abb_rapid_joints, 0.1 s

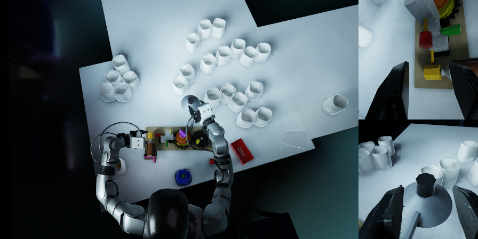R joints -57 -24 0 9 25 49 16, 466 -93 230, 85 46 -26, 47 -88 0, 50. L joints -42 54 -14 14 -3 -5 -70, 345 135 137, 33 -70 -63, -89 -1 -45, 42. Camera 77 -22 1150, 33 0 -94, -1 -100 0
T_ROB_R: MoveAbsJ [-57.0,-24.5,0.0,9.0,24.8,49.1,16.5], vmax, fine, tool0;
T_ROB_R: g_MoveTo 49.6;
T_ROB_L: MoveAbsJ [-41.9,54.1,-13.8,13.6,-3.5,-5.3,-70.3], vmax, fine, tool0;
T_ROB_L: g_MoveTo 41.5;

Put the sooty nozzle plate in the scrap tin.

T_ROB_R: MoveAbsJ [-57.0,-24.7,-0.1,8.9,24.7,49.2,16.4], vmax, fine, tool0;
T_ROB_L: g_MoveTo 41.8;
